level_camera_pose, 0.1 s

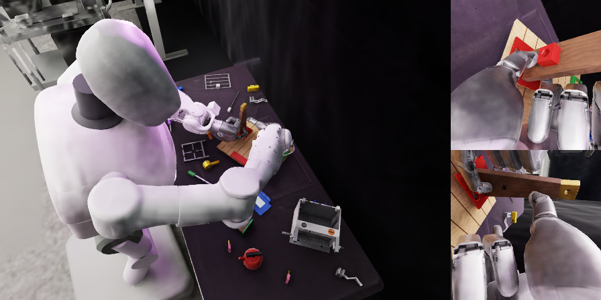R 107 934 759, -68 44 59, -66 -72 -22, 67, tips -61 -55 199, -57 -135 199, -27 -77 97, -7 -80 91, 11 -88 81. L 61 987 789, 72 33 61, 66 -5 -75, 10, tips -44 85 189, -44 104 190, -27 77 97, -6 80 92, 12 87 83. Camera 1063, -1 83 56, 100 1 0
R527734440432544559434428478067t500500500i500500500m500500500r500500500l500500500 L515747447572533561566495425010t500500500i500500500m500500500r500500500l500500500

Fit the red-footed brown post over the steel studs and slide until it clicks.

R527734440432544559434428478070i500501500 L515747447572533561566494425000
